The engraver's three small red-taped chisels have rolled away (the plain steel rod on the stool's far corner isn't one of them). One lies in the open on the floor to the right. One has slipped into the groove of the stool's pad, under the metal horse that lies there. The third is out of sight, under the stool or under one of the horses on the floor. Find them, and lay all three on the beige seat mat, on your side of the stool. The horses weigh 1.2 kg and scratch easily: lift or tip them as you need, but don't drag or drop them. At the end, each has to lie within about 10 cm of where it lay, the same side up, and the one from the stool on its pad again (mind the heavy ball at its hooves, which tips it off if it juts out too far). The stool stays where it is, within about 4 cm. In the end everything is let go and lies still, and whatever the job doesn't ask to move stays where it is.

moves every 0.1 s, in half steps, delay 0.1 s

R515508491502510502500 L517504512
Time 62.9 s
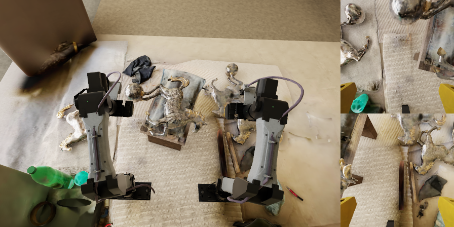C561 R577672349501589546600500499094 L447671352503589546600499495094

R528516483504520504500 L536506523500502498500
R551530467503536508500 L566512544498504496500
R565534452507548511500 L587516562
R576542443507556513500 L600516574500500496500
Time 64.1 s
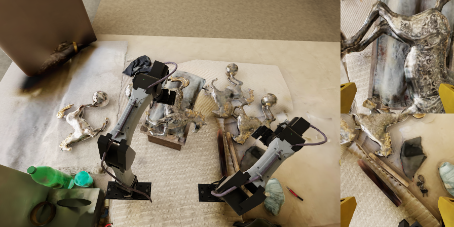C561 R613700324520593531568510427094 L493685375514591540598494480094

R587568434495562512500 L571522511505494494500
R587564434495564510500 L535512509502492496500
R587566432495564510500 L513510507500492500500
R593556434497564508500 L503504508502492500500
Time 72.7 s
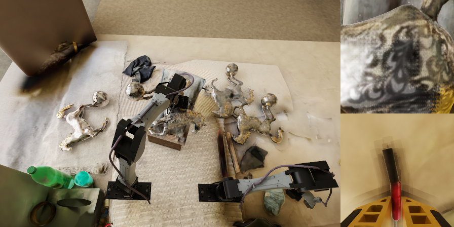C561 R669779283497599488424490436010 L509709385515589544598491483086

R510340539502490478491 L503316553555498487490
R497364556506466474491 L503294551555498487490
R484398567510444475491 L501274548555498487490
R465426571510432479491 L492276537551498489490
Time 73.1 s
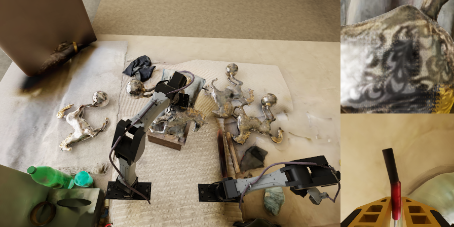C561 R667763287501599489428493431010 L510703386517587546598491482086

R447432571508426483491 L485290529547496490490
R435434570505426484491 L456318520545488492490
R435434568506426482491 L430338520543480492490
R437436568506426482491 L394358512541470494490
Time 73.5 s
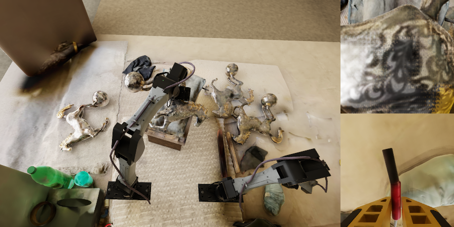C561 R654761295506600493455496411010 L509691386518585549598490482086

R435440568506426482491 L367358502543464496490
R433444568507426485491 L356358491545462496490
R430448566507426485491 L355360486544460498490
R428454564509426485491 L357368487544460500490
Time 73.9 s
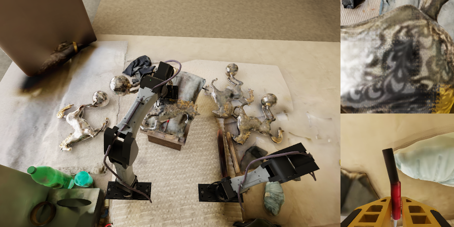C561 R640758303508600497489497401010 L493689385511586550599490495086

R424458561509426485491 L359380487542460502490
R422462557511426485491 L359390485538462504490
R423466555511426485491 L361392485538462506490
R421470551511426485491 L361392483537462508490
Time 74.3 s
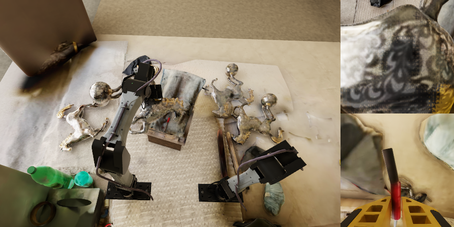C561 R625757309509600501525498403010 L473686382502585553599490512086

R419474549511426487491 L362392477537464510490
R417478544511426489491 L362392475537466512490
R418480542513428489491 L364394473535466515490
R414484540513428489491 L366396471533470517490
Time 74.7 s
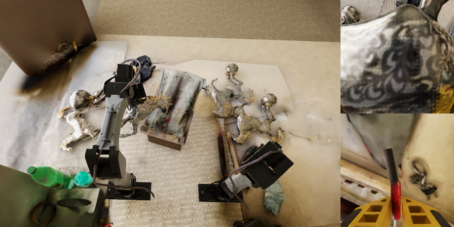C561 R610757313508600505558499419010 L453685379492585553594489531086

R412488538515428489491 L370400472532472519490
R410492536515430491491 L376400470532474519490
R408494534515430493491 L382400471530474521490
R407496531515430493491 L404398475530480521490
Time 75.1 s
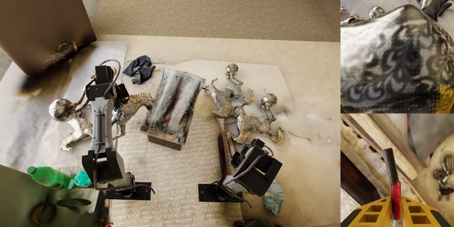C561 R594759316506599508584499445010 L433684375483584551588490546086

R407498531515432493491 L423398481530484523490
R409498528515434495491 L458410482523494516490
R411498524515436495491 L482422482515498511490
R414500518512436497491 L496430482509500507490
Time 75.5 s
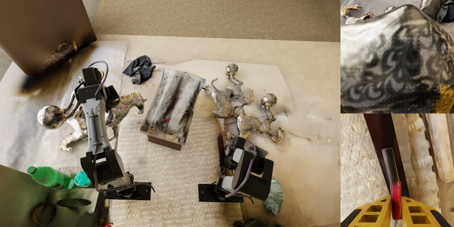C561 R579761318503599510598499480010 L425685370479587546584492554086

R414502512510436497491 L497430494510500505490
R417506502508438497491 L494428501510500505490
R418510494506440497491 L491434507510498505490
R421510485504438498491 L485432513515498509490
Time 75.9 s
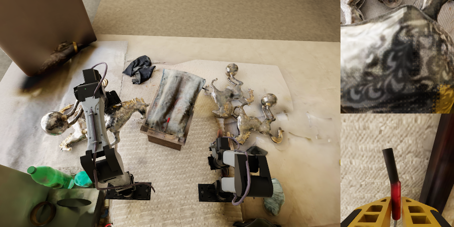C561 R563764317499599511598499521010 L429688364489594533584491553086

R425506483506438499491 L478428518521496514490
R427504483508438499491 L474422522526496519490
R425504483508436499491 L472422521526496519490
R416498492510438503491 L472422519526496519490
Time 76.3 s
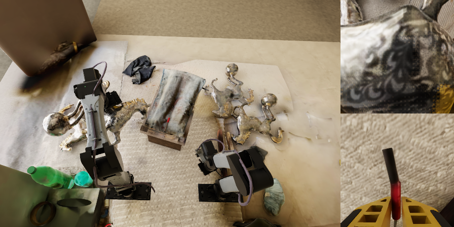C561 R552766313497600509587498549010 L430689363491595531584491553086

R407492501514438505491 L472422519526496519490
R398490500513458509491 L474424520526496519490
R386488497513474511491 L472424519526496519490
R375490484509486511491 L472426517526496519490
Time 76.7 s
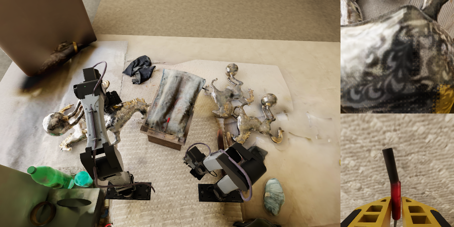C561 R540768309495600508566497575010 L430688364491595531584491553086

R370490476507492511491 L472424517526496519490
R366490467503494510491 L472426517526496519490
R367488459501494508491 L472426517526496519490
R379490461501494508491 L472426517526496519490
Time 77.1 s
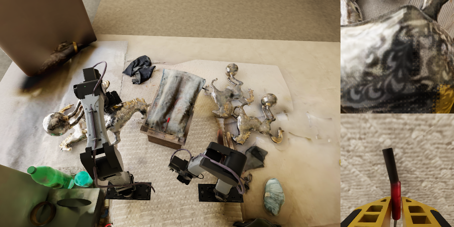C561 R522770302496600507556497583010 L430688364491595531584490553086

R391490468503496510491 L472426517526494519490
R411494484505500515491 L472426517526496519490
R426498495506502519491 L474428516524496518490
R454506500504502516491 L475432514522496518490
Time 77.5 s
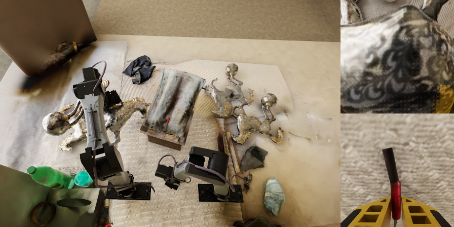C561 R509772297495600506552497585010 L429688364491594532584490553086

R470510499505502513491 L477432514522496518490
R480498498501500508491 L477434514522496518490
R489492493499498506491 L477436512520496518490
R489492493499496506521 L477436512520496518490
